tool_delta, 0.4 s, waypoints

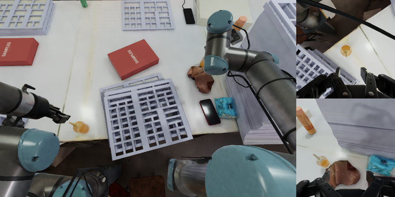R 387 564 441, 47 87 15, 28 2 -96, 88. L -336 551 151, 7 99 11, -84 0 54, 56. Camera 804, 4 93 38, 100 -4 0

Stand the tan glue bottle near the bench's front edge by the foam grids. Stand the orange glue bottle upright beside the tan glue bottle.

R494456563537534453500 L523491548502513522490
